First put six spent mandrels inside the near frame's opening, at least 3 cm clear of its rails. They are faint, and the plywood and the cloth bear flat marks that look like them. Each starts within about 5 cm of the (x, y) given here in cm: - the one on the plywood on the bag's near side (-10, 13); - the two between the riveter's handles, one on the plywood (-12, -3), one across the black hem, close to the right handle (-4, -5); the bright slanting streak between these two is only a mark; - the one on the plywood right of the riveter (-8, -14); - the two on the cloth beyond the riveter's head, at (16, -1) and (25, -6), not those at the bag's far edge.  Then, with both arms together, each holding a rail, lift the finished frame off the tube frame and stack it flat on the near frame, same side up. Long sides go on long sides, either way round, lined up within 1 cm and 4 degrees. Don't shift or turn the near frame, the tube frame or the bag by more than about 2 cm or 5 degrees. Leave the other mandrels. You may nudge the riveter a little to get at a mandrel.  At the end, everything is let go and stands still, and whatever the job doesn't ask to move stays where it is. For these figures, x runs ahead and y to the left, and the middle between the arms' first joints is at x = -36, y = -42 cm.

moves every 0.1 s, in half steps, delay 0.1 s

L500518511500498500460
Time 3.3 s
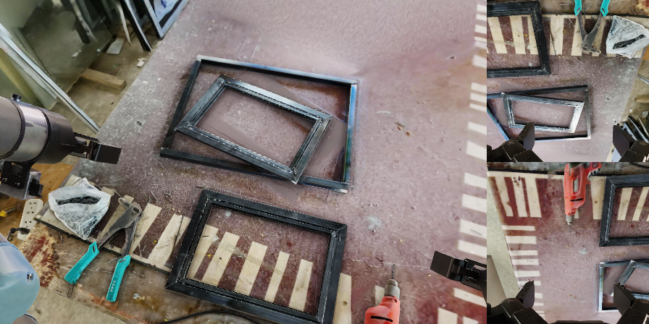C557 R586646297516588546406499534087 L436642352519586548406501535086

L502534521497498500460
L503566542492488500460
L504582552487480499460
L505604566483470497460
L505612572480468497467
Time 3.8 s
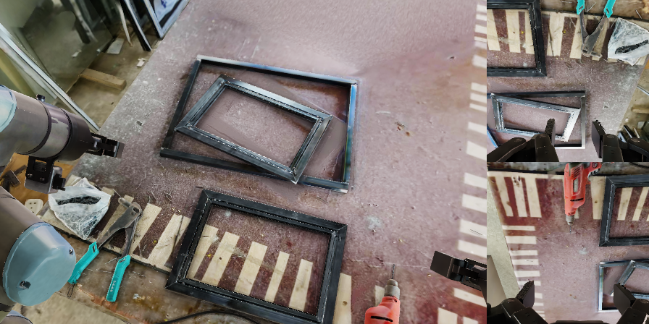C557 R586646297516588546406499534087 L437659363513589543402504521020

L505620578479466499484
L506620576479468499500
L505620575479468499500
L505620575479466499500
L506616576480466497500
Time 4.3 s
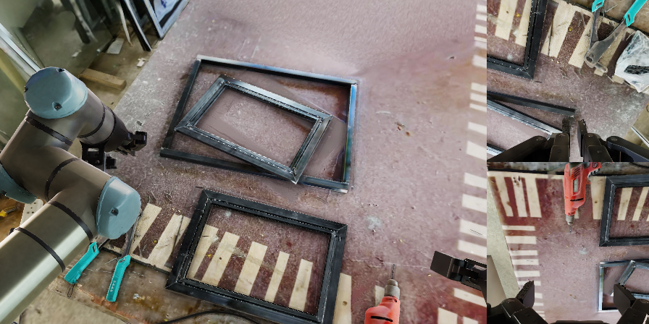C557 R586646297516588546406499534087 L438684379505595531400506496012

L506616576480466497500
L506616576480468497500
L506618576479466499500
L507616578480466497500
L506618576480466497500
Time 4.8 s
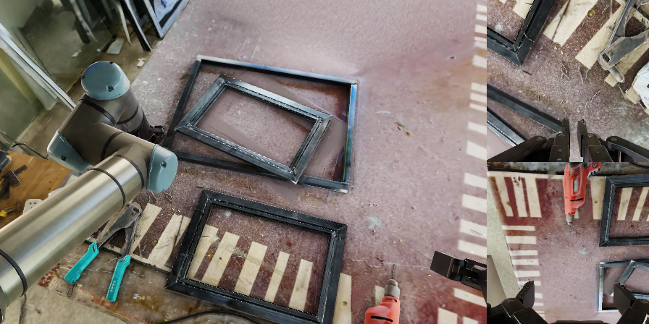C557 R586646297516588546406499534087 L440711396500599515405505469012

L505618572480468497500
L506620568479468499500
L504610549483472497500
L503598534487478499500
L501570516494488500500
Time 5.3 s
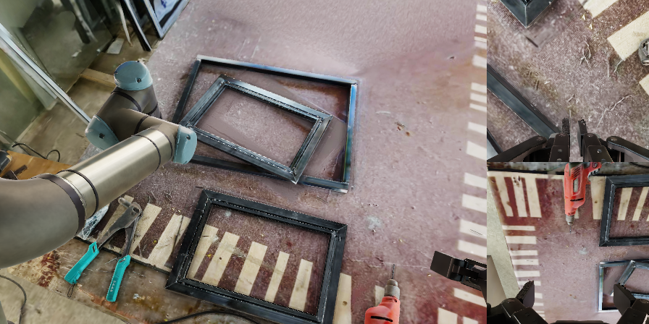C557 R586646297516588546406499534087 L440737409500600501415501447012

L501550510
L500522503
L500510500
hold
hold
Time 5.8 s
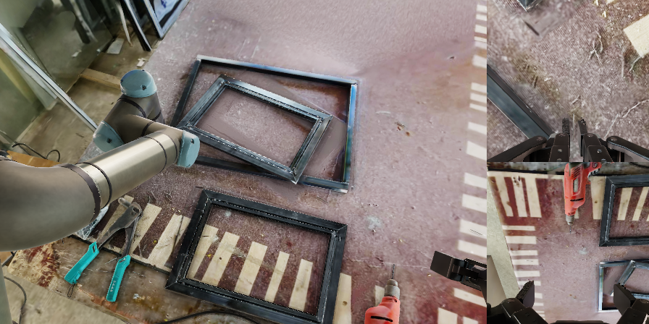C557 R586646297516588546406499534087 L441744410500600500416500445012

L500508497
L500516497
L500526497
L500528500
L500526500
L501520501
L500514500
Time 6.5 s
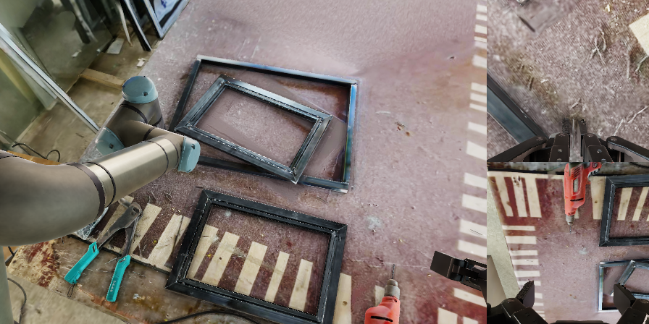C557 R586646297516588546406499534087 L440749410500600500416500445012

L500510500
L501506499
L501504499
L500504500
hold
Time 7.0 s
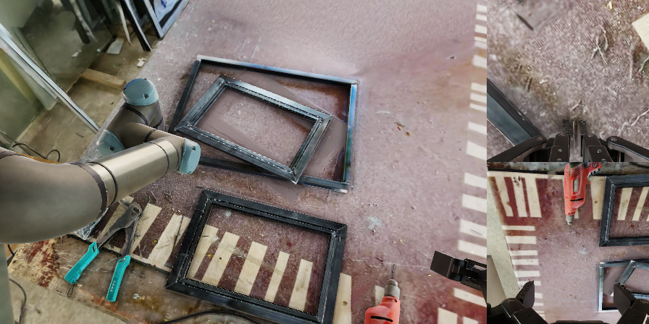C557 R586646297516588546406499534087 L441750410500600500416500445011

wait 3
L500502500500502500488
L500502500500502500488
L500502500500500500489
hold
hold
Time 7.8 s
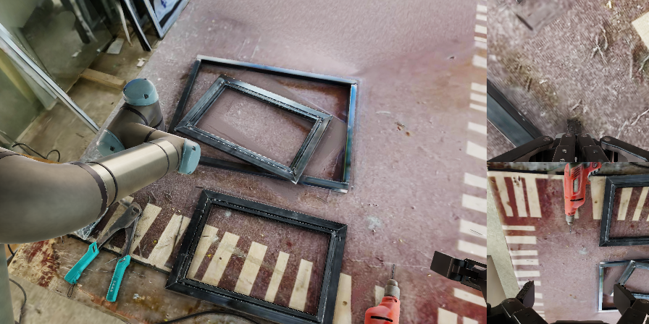C557 R586646297516588546406499534087 L441750410500600500416500446001

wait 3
L500490500
L501476499
L500458500
L503448503
L501462504
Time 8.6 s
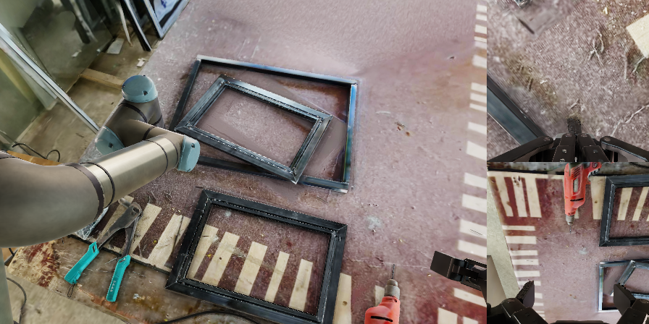C557 R586646297516588546406499534087 L440745410499600500416499445000

L501482501
L501494501
L501494501
L501494501
L501496501
hold
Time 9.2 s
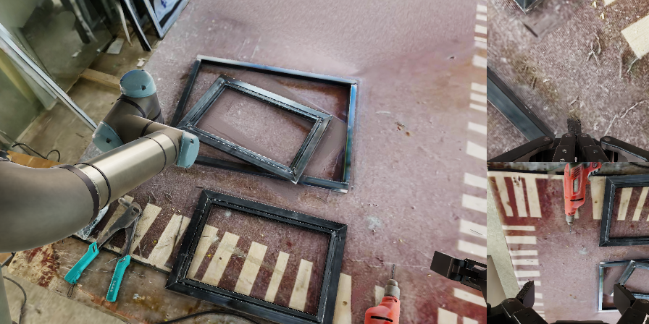C557 R586646297516588546406499534087 L440743410500600500416500445000

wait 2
L515486487
L530476473500502500499
L558472445500506500499
L576478426500510500499
L599486406500512500499
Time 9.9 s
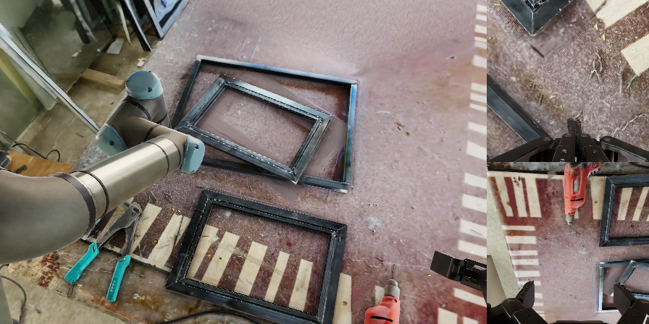C557 R586646297516588546406499534087 L450738402500600500414500448000

L606492402500512500499
L610498398500512500499
L608500396500512500499
L608500396500512500499
L610500395500512500499
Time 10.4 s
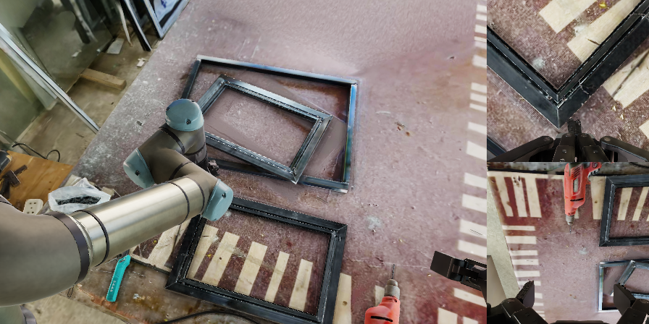C557 R586646297516588546406499534087 L477737376500600500409500458000

L608504396500512500499
L608510396500512500499
L596530409500512500499
L584546420500512500499
L552556447500506500499
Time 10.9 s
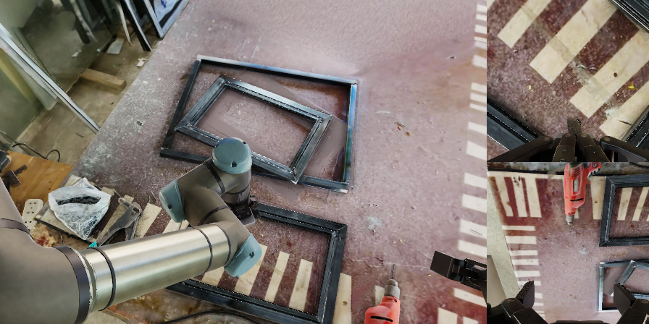C557 R586646297516588546406499534087 L498742357500600500406500466000

L532554467
L508536489499500501514
L503520494499500501511
L499506499499500501510
hold
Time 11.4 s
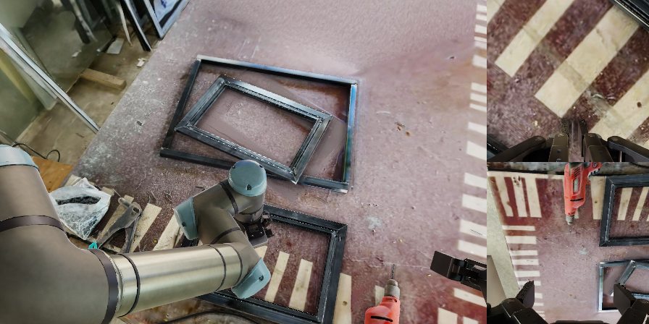C557 R586646297516588546406499534087 L502748352500600500406500467011

hold
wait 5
L490482507
L480464514
L453444536501504499500
L434440550501508499500
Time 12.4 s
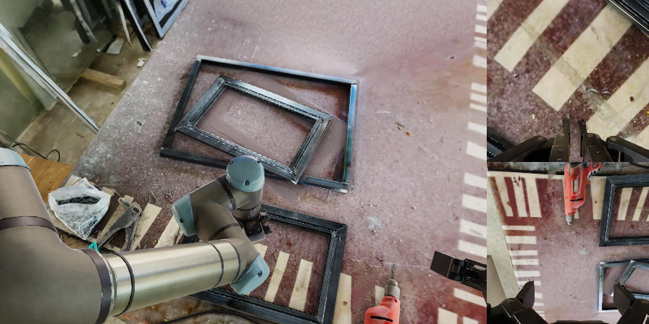C557 R586646297516588546406499534087 L497742356499600500405499468011

L407452568501512499500
L393468577500512500500
L383486584500510500500
L383492584500510500500
L383498584500510500500
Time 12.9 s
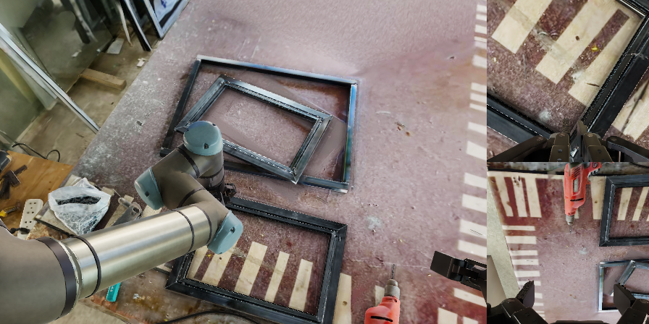C557 R586646297516588546406499534087 L474737372500600500403500476011

L380500584500512500500
L382500583500512500500
L382500583500512500500
L384504583500510500500
L383506584500510500500
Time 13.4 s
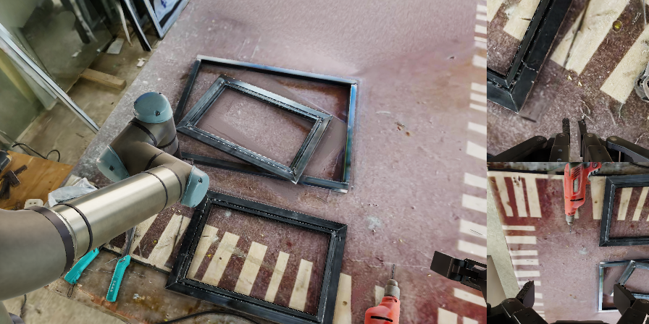C557 R586646297516588546406499534087 L447737392499600500401499485011

L397514573500510500500
L411520561500508500500
L442526538
L462526527
L483516511
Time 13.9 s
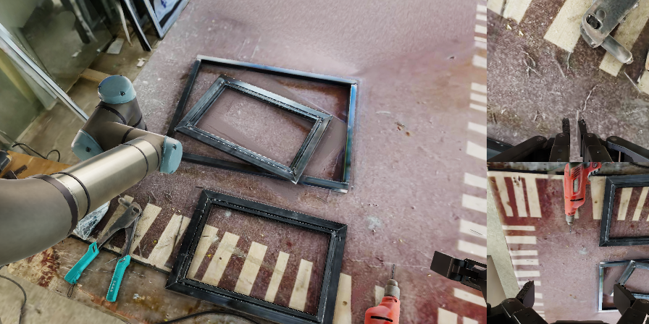C557 R586646297516588546406499534087 L429742404500600500401500490011

L492506506
hold
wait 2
L500510500
L501522499
L501530496
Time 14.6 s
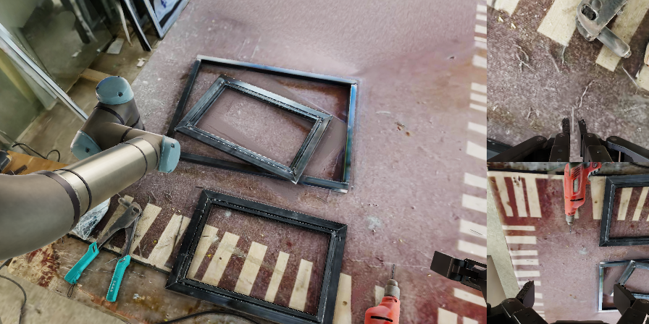C557 R586646297516588546406499534087 L429744405500600500401500490011

L501530496
L500526497
L501524499
L500516497
L500512497
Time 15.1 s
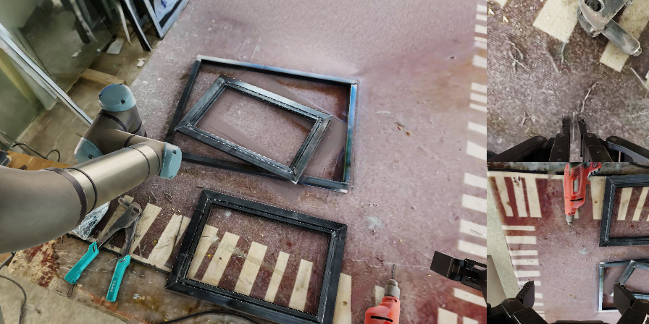C557 R586646297516588546406499534087 L429749405500600500401500490011

L500508497
L501506499
L500504497
L500504497
L500502497
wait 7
L501502499500500500488
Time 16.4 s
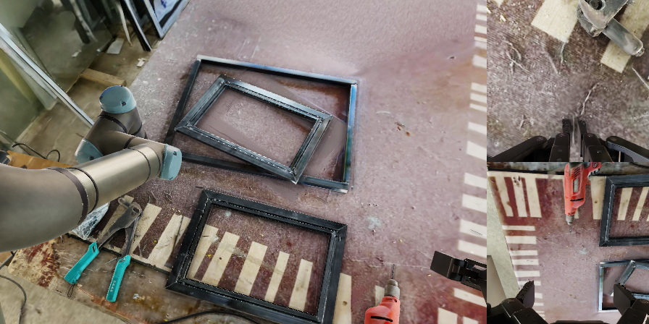C557 R586646297516588546406499534087 L428750404500600500401500490011

L501502499500500500488
L501502499500500500489
hold
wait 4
L500488500
L500476500
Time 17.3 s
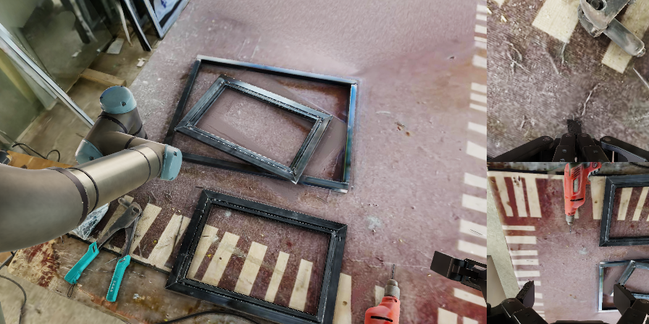C557 R586646297516588546406499534087 L429750404500600500401500490001

L499458501
L500450503
L501464504
L501482504
L500496503
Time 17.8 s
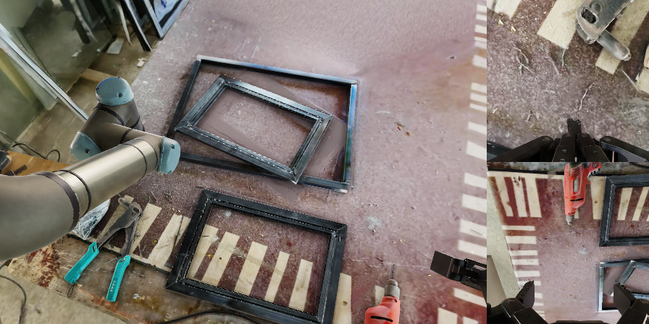C557 R586646297516588546406499534087 L429742404500600500401500490001

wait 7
L514484491
L527468481
L559462454500496500499
L579468437499494499499
L604482417499490499499
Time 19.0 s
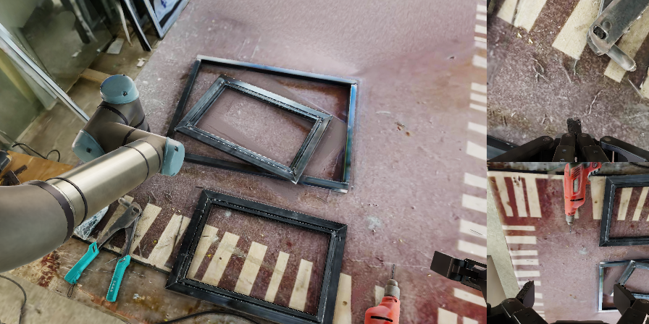C557 R586646297516588546406499534087 L440736396500600500401500487001

L611490410500490500499
L618498406500490500499
L617498408500490500499
L617502408500490500499
L618502406500490500499
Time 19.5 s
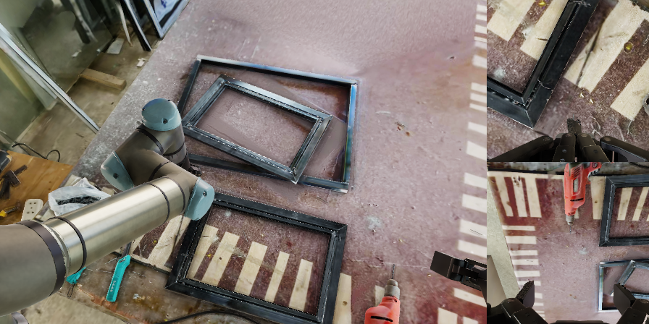C557 R586646297516588546406499534087 L464735377500600500402500479001

L617508408499490501499
L616516409499490501499
L600542422500490500499
L582562435500490500499
L548568460
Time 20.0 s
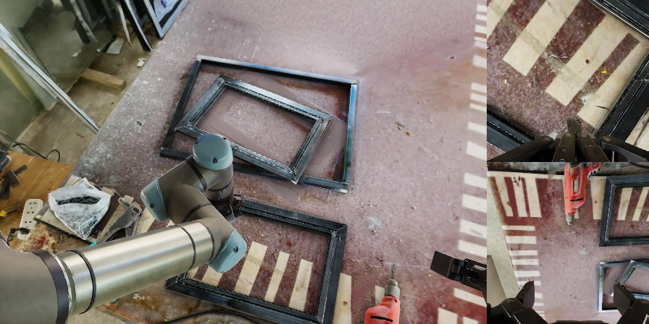C557 R586646297516588546406499534087 L488741358500600501404500471001

L527560476
L507538490500502500514
L503522494500502500511
L500506497500500500510
L499504499
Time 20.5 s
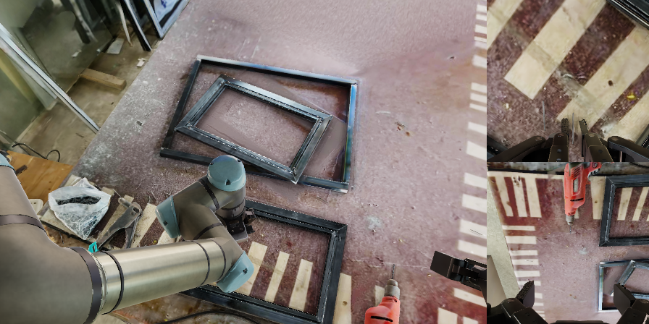C557 R586646297516588546406499534087 L492748355500600501404500471011

L499504499
L499504499
L499504499
L499504499
L499504499
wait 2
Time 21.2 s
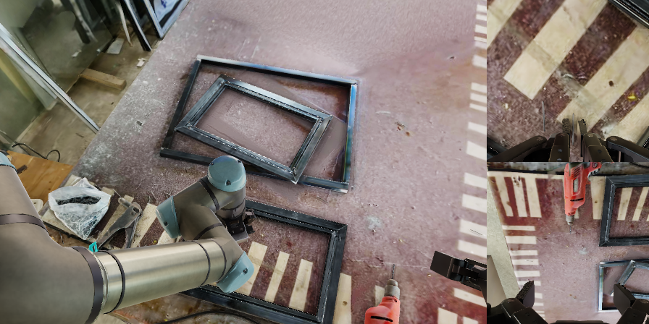C557 R586646297516588546406499534087 L492749355500600500404500470011

hold
L494480500
L490462499
L483424500
L477404503500496500500
L465378504
L458372503500494500500
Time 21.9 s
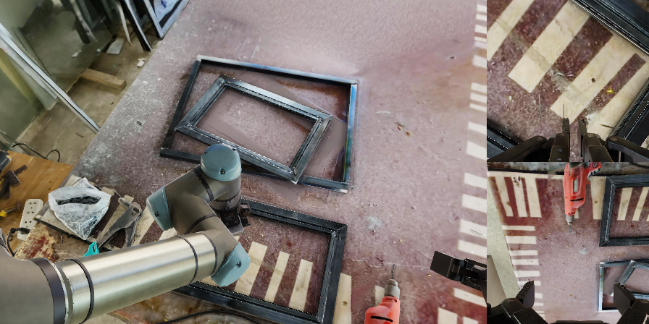C557 R586646297516588546406499534087 L487733355499600500405499469011

L429380503501494499500
L410398503501494499500
L381434503501494499500
L370460501500494500500
L359486501500494500500
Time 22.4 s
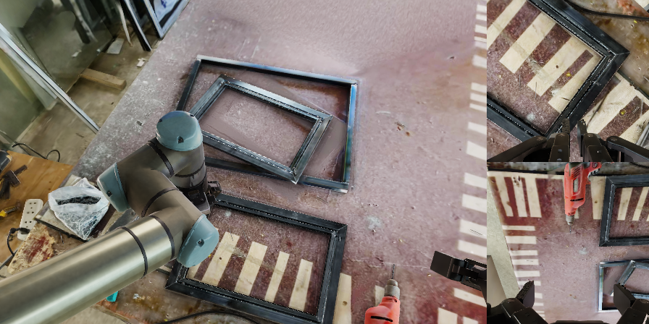C557 R586646297516588546406499534087 L462713355499600500406499465011

L359492501500494500500
L359498501501494499500
L359498501501494499500
L359498501500494500500
L360498502
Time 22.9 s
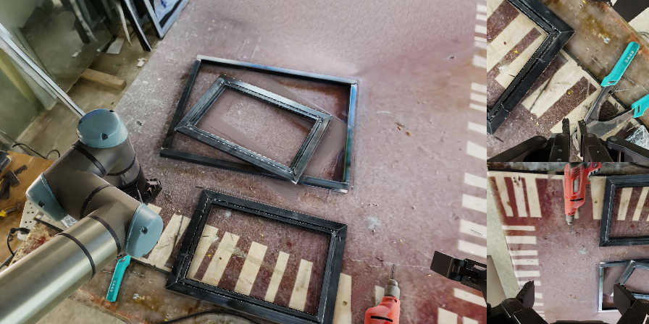C557 R586646297516588546406499534087 L433712356500600500408500461011

L360498499500494500500
L360500499501494499500
L360502499501494499500
L359506501500494500500
L367532501
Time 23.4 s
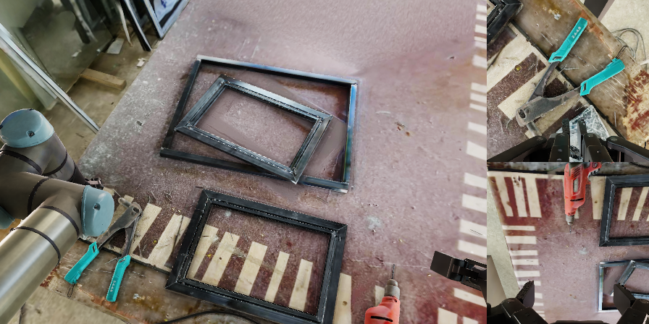C557 R586646297516588546406499534087 L397714355500600500410500457011

L377554502500494500500
L405592502500494500500
L426610500500494500500
L456610499500496500500
L469596497
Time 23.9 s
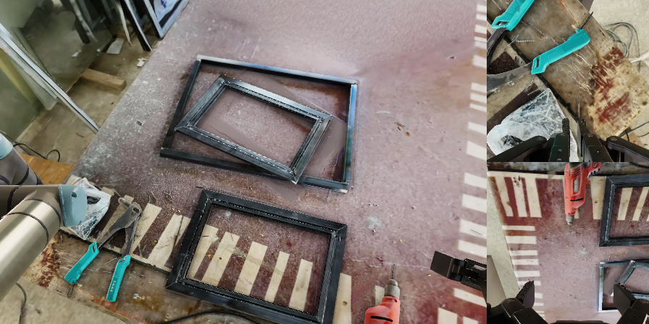C557 R586646297516588546406499534087 L379734356499600500411499453011

L484566499
L489546500
L494520500
L497510500
hold
